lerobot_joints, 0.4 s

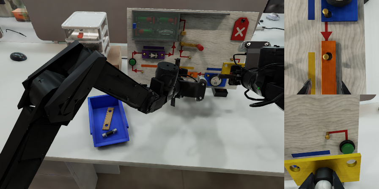R joints 10 92 48 21 10 3, 469 -258 153, 92 -3 -39, -3 -100 1, 22. L joints -41 134 85 37 -10 82, 505 -94 97, 84 -50 -22, -25 1 -97, 35. Camera -30 33 483, 74 3 -67, 5 -100 1
{"right_j1.pos": 9.6, "right_j2.pos": 91.5, "right_j3.pos": 48.4, "right_j4.pos": 20.9, "right_j5.pos": 9.8, "right_j6.pos": 2.9, "right_grip.pos": 25, "left_j1.pos": -41.0, "left_j2.pos": 133.9, "left_j3.pos": 85.2, "left_j4.pos": 37.4, "left_j5.pos": -10.5, "left_j6.pos": 82.2, "left_grip.pos": 40}

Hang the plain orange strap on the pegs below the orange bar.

{"right_j1.pos": 9.6, "right_j2.pos": 91.5, "right_j3.pos": 48.4, "right_j4.pos": 20.9, "right_j5.pos": 9.8, "right_j6.pos": 2.9, "right_grip.pos": 13, "left_j1.pos": -39.9, "left_j2.pos": 136.2, "left_j3.pos": 88.4, "left_j4.pos": 36.5, "left_j5.pos": -9.2, "left_j6.pos": 82.3, "left_grip.pos": 41}
